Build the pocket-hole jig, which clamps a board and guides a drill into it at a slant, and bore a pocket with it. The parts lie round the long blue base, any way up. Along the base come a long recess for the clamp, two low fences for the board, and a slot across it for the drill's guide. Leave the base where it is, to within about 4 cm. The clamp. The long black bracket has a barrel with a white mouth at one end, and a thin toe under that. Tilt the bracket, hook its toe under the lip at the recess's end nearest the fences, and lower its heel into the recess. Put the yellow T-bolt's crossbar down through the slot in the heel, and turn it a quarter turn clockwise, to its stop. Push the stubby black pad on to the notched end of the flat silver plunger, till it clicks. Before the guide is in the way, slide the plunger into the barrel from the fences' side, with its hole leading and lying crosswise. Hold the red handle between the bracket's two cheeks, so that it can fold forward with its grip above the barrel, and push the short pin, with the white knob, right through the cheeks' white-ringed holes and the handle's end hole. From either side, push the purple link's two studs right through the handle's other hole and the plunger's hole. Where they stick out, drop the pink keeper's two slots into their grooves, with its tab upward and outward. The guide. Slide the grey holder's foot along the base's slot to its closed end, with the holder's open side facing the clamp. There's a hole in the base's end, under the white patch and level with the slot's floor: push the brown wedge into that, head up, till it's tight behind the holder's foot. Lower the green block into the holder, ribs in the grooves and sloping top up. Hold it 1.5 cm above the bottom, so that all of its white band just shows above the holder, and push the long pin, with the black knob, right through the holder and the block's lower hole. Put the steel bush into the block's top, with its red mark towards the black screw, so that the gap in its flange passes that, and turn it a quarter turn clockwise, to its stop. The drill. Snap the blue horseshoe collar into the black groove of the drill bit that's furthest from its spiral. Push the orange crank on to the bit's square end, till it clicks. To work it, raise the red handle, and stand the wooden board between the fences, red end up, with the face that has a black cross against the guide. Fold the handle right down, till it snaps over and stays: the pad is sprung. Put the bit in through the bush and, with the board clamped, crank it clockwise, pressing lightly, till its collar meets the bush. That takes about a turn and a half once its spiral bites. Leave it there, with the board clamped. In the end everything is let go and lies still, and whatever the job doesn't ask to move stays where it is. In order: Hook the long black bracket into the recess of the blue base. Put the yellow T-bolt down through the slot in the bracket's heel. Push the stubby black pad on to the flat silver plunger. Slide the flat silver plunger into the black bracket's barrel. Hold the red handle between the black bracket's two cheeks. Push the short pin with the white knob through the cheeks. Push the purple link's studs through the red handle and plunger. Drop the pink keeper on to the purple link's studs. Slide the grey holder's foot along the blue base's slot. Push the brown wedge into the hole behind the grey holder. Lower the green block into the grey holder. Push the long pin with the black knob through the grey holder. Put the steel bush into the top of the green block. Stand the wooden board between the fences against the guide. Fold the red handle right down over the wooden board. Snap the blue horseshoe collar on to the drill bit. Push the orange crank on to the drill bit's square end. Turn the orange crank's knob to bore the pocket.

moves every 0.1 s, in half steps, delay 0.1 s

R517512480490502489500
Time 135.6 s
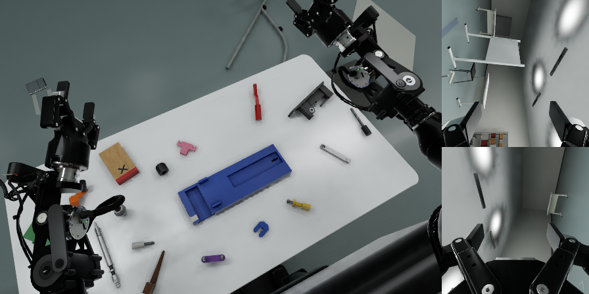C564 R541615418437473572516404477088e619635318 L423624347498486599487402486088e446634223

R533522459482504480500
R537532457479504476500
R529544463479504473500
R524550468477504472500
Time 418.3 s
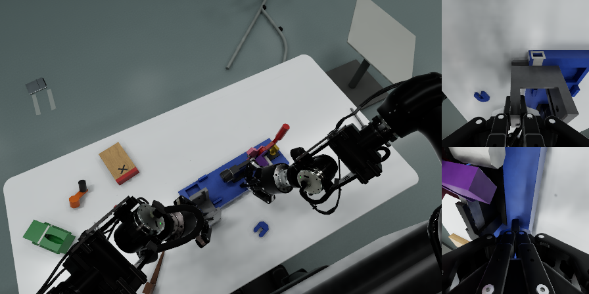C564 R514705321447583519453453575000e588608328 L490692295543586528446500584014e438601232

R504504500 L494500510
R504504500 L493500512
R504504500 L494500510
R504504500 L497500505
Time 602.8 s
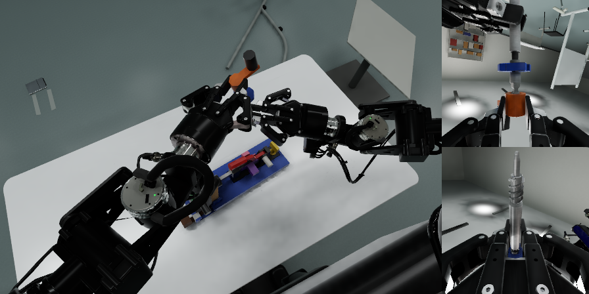C564 R511635340402490515516485598015e631619321 L506608339547510588413520544027e439589232

L501504498
L500504500
L500504500
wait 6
L502508501
L503514502
L504518500
L504522500
L505526499
R499498497 L507528500497500501490
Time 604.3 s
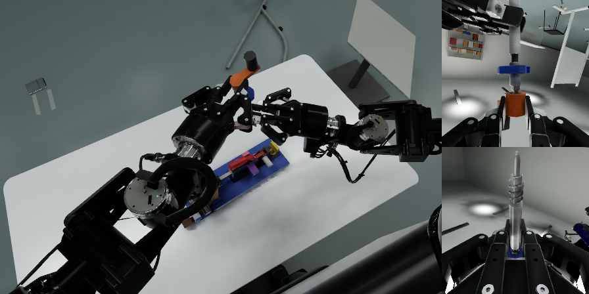C564 R511635341402490515516485598015e631619321 L507609339547509588412519544027e439590233

R499496497 L505524499
R498496496 L505522496
R498496496 L502516497
R499496497 L502514497
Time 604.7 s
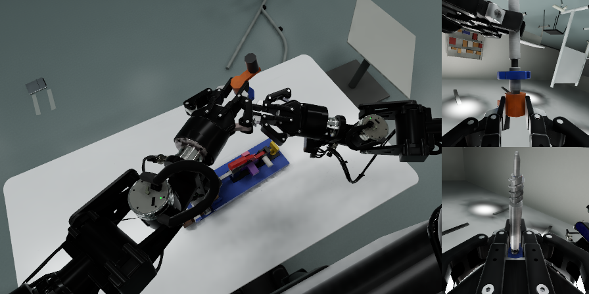C564 R511635341402490515516486598015e631619321 L507610339547509588412519544027e439591233

R499496497 L502514497
R499496497 L502514497
R499496497 L502514497
L501514498
L501514498
L501514498
L501514498
L501514498
L501514498
L500516496497502501490
L500516496500500500490
L498516496
L499518497
R501504503 L499518497
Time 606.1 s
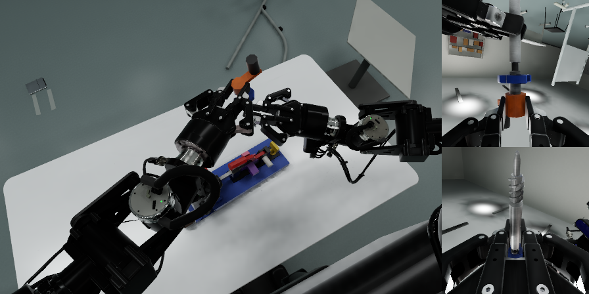C564 R511634340402490514516485598015e631619321 L507610339547507588413519545028e439591233

L498516499
L498516499
L498516499
L498516499
L498516499
L498516499
L499516497
L499516497
L499516497
L499514497
L499514497
L499514497
L501514498
L501514498
L500506500500500500490
L500500500503500499490
R500500500498500499529
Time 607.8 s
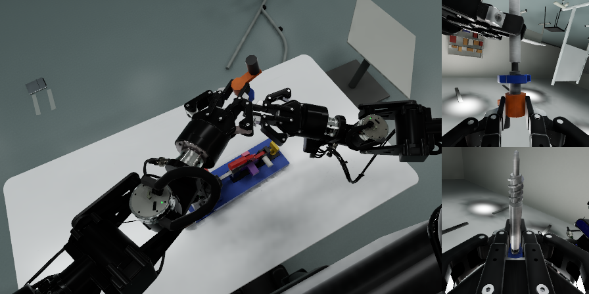C564 R511634340402490515516485598015e631619321 L507610339547506588413518545028e439592233

R500500500498500499529
R500506500499500497523
R502518501499500495505 L498484503
R502516501 L498486503
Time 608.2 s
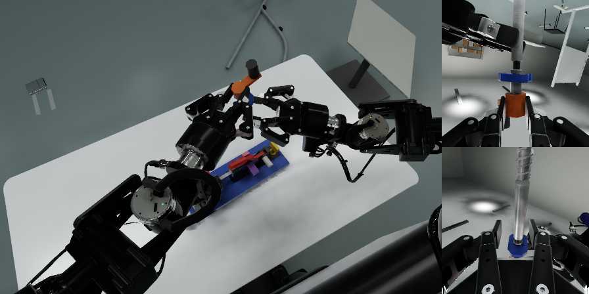C564 R511633340402489514516486598042e631619321 L508612339547507588413519545028e439592233

R502510501 L497490501
R502506501 L497494501
R518506497
R531506495
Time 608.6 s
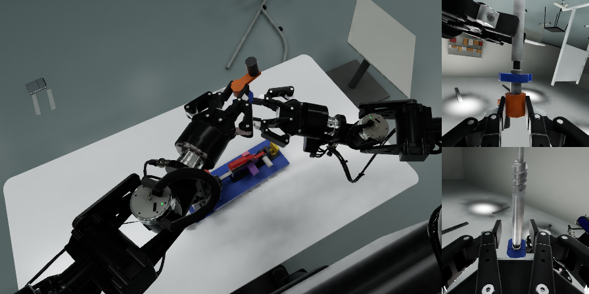C564 R512634340402490515516486598042e632619320 L507611339547507588413519545028e439592233

R534504494
R519502495
R516502496
R516502496
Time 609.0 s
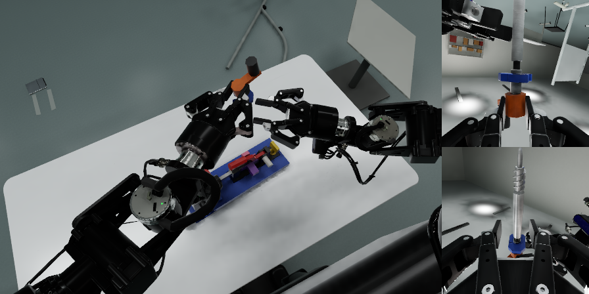C564 R517635340402490515516486598042e636617319 L507611339547506588413519545028e439592233

R516504496
R515502495
R515502495
R515502498
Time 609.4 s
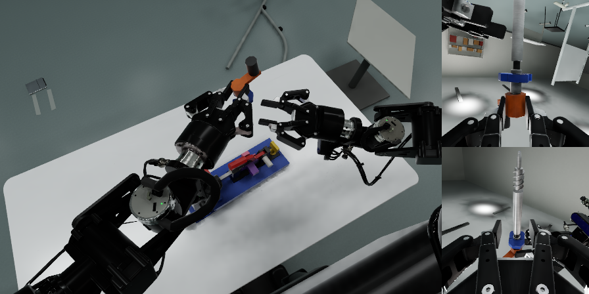C564 R520635339402490515516486598042e638616317 L507611339547506588413519545028e439592233

R514502496
R507500497
hold
hold
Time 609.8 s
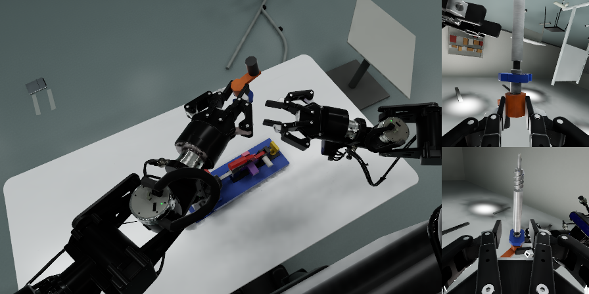C564 R522635339402490515516486598042e640615317 L507611339547506588413519545028e439592233

hold
R527492497503492495460 L482478494501500494490
R553486497507486488460 L464454486504500489490
R557484506510488487470 L457452486504500489490
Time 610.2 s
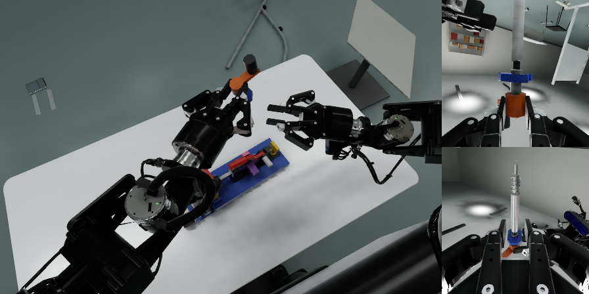C564 R527635338401494509510484598009e642611315 L504606337547503588414522546027e438591230

R545490503510488487491 L451472480506498490490
R537498504512486484500 L438486475506498490490
R532500505512486484500 L436494471505498491490
R527504505511486486500 L434500470505496496490
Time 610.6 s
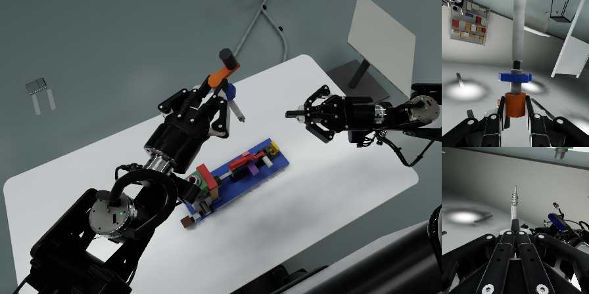C564 R535635337400505498497477597000e647604312 L494601333547495588416526547027e436591220

R524508503512486484500 L435510464504496498490
R522510502512488484500 L438514463
R521512501514488485500 L443522459501496503490
R517518499512486484500 L446528454501498505490
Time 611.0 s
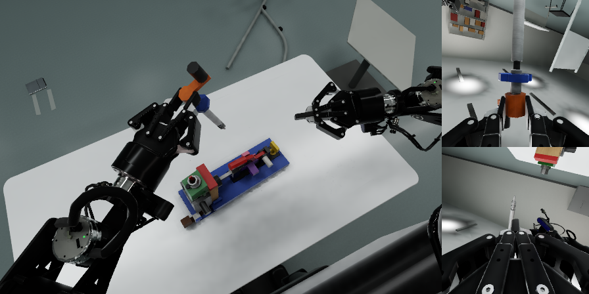C564 R540638337402517488484470594000e648600312 L482601325546492588415524547027e435590209

R515518502512486484500 L452532455
R513520501512486484500 L455538455498500508490
R511524497512486484500 L462544450496502511490
R508524498512488484500 L466544452497500510490
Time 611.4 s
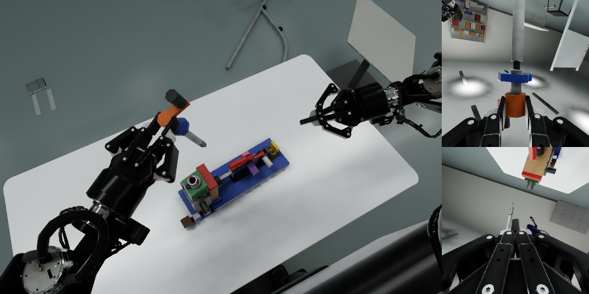C564 R543643336407530480470466589000e646598313 L474608315548495587415519548027e437589200

R508528498515488483500 L475552460495502509490
R509532496515486483500 L483566462493504508490
R507530497512486484500 L485564466493504508490
R507540497515486479500 L492538482
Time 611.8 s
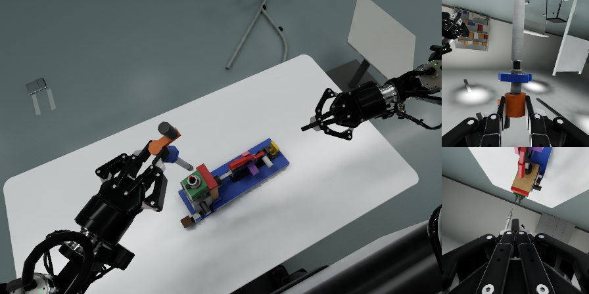C564 R546649336413543476458463583000e642594316 L471619307551500586415515550027e438589196

R507550497519484476500 L496514495
R503554499520484475500 L500504500
R500558500520484475500
R496560500521484476500 L501504498
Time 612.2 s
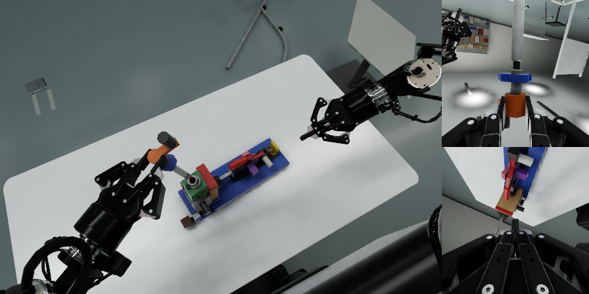C564 R547661335426562474442461572000e637591319 L470620307551501586415515550027e438589196

R495564501521486476500e452482523 L501504498
R490564501521486476500e444478525
R490570501524486472500 Le500510496
R483570501521486476500 Le500510496
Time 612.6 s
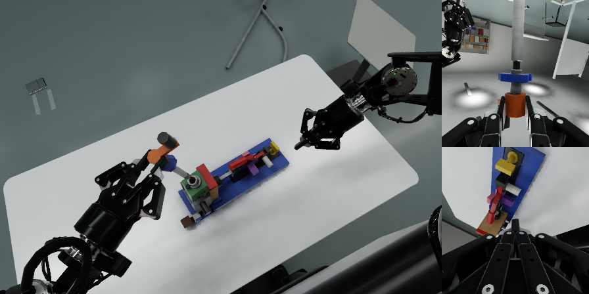C564 R547675336442579480428463559000e628590324 L470620307551501586415514550027e438589195

R481568500520488477500 L498504499
R486546501515492486500
R483546497513494487500e445496514 L501496503
R480560502516494484500e431502515
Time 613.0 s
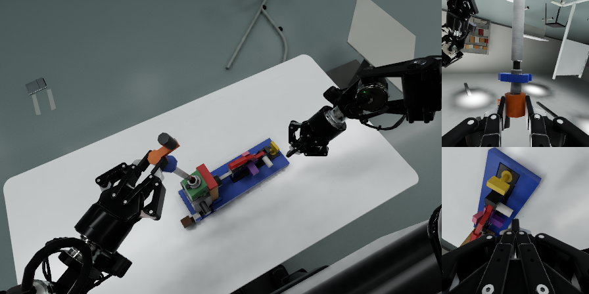C564 R544687337454588487421466551000e617591327 L470620307551501586415515550027e438590195

R480560502516492484500
R483550501512494488500
R487542499507496492500
R489534498505498496500
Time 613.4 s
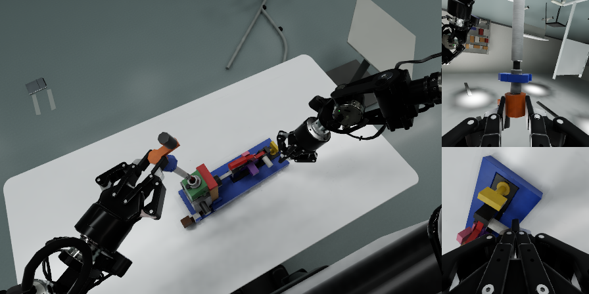C564 R541698337463592493416469545000e607594329 L470620307551501586415515550027e438590195

R493528500505498496500
R496518500
R496514500
R497514501e484500500
